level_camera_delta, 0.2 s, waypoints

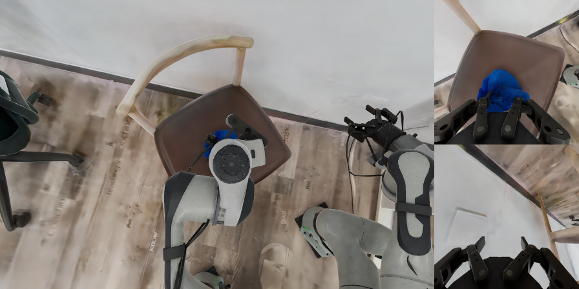R 484 882 286, -41 52 75, -88 -1 -48, 88. L 27 812 142, 2 97 24, 80 13 -59, 52. Camera 1295, 0 98 19, 100 0 0

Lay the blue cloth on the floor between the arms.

L495441476500499500460
